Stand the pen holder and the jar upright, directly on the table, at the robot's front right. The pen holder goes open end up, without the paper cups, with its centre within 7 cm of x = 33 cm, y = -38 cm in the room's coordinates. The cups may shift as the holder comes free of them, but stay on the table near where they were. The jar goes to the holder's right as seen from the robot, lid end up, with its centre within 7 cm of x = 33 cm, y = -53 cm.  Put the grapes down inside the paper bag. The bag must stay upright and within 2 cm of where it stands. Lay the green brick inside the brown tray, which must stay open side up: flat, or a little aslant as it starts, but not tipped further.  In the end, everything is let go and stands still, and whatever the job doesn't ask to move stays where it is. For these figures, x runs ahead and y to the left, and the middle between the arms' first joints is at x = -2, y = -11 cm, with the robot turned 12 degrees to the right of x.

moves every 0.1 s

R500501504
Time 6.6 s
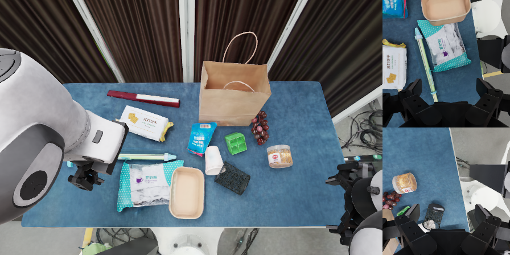C566 R574619256499600501476501403085e546535140 L449623281499600497477497403085e424534168

R499502507
R498505518
R497509528501500500500
R496514540
R494518548500501501500
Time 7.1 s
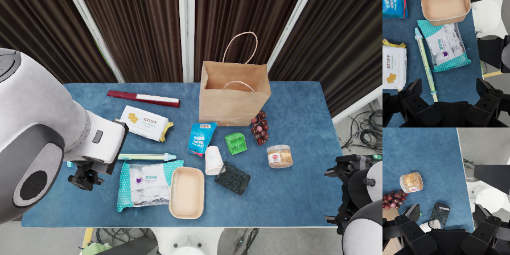C566 R574619262501600505477505403085e547534144 L449623281499600497477497403085e424534168

R493521553500501502493
R492522556500501502493
R491522556499501503494
R491521556499502503500
R491522555500502503500
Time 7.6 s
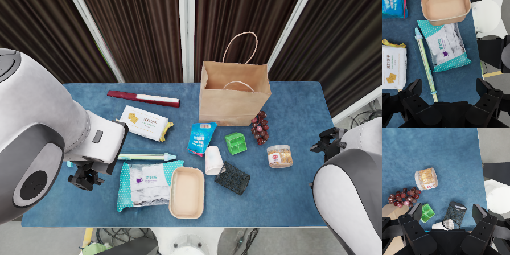C566 R573625280501600507477508403078e550528161 L449623281499600497477497403085e424534168

R491524554500502503500
R491529551501502503500
R491533549501502503500
R492536546501502503500
R492538545500502503500
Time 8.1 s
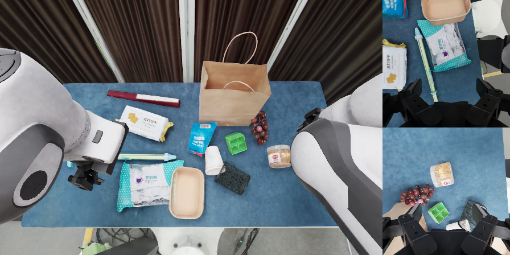C566 R572632294501599510476510403078e553527178 L449623281499600497477497403085e424534168

R492539544500502503500
R492539545501502503500
R492539545501502503500
R492539544501502503500
R492536540501502502500
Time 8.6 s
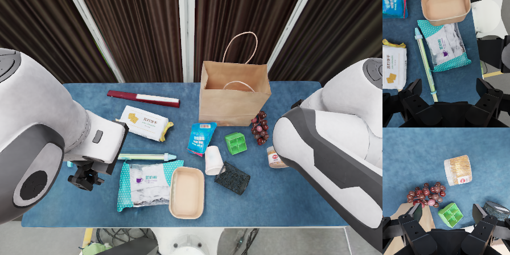C566 R571645309500599513476512404078e557530196 L449623281499600497477497403085e424534168

R492533537
R493528531501501502500
R494524527
R496520523
R496517520
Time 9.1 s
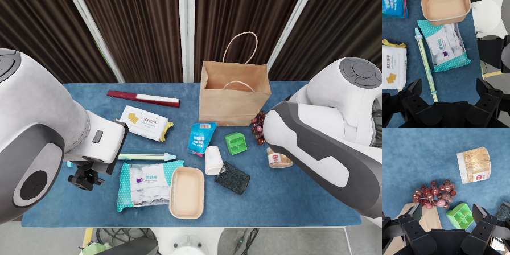C566 R570653317499599514476513404078e558533206 L449623281499600497477497403085e424534168

R496515518
R496514516501502501500
R496512513
R496512512
R496513511
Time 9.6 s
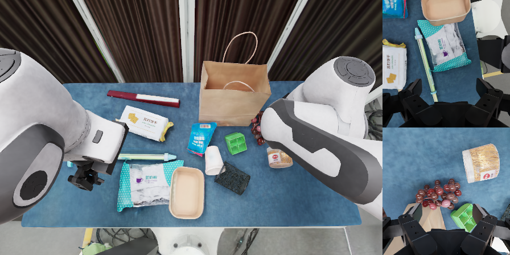C566 R570655320499599515475514404078e559535210 L449623281499600497477497403085e424534168

R496513512
R496514513
R496513512
R497511510
R497509508
